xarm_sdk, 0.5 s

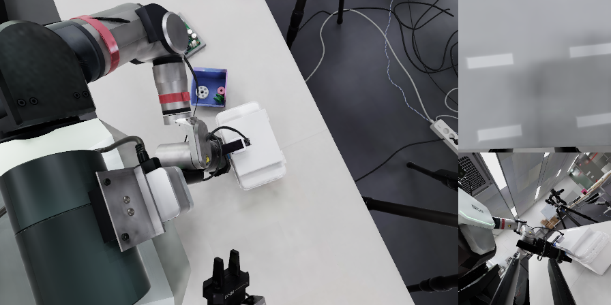R 115 -157 261, 40 88 25, 70 -11 -71, 42. L 210 95 71, 38 -2 -93, -7 -100 0, 43. Camera 182 -23 918, 6 14 -99, 91 -40 0
right.set_servo_cartesian([115.2, -157.3, 261.3, -70.4, -41.1, -37.4])
right.set_gripper_position(408)
left.set_servo_cartesian([209.9, 94.8, 71.0, -179.8, -22.1, -3.9])
left.set_gripper_position(418)

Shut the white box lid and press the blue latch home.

right.set_servo_cartesian([115.0, -157.3, 261.2, -70.5, -41.1, -37.4])
right.set_gripper_position(414)
left.set_servo_cartesian([219.6, 94.6, 64.3, -180.0, -38.1, -3.8])
left.set_gripper_position(310)
